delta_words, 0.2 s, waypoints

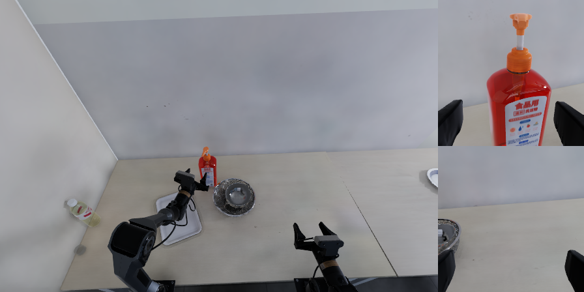R 325 744 287, -8 19 98, 99 12 6, 101. L -124 730 535, 30 13 95, 95 0 -30, 80. Camera 948, -2 72 70, 100 3 0

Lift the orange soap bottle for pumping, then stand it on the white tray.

L right 10 up 8 away 10 tipaway 2 cw 1 close 1
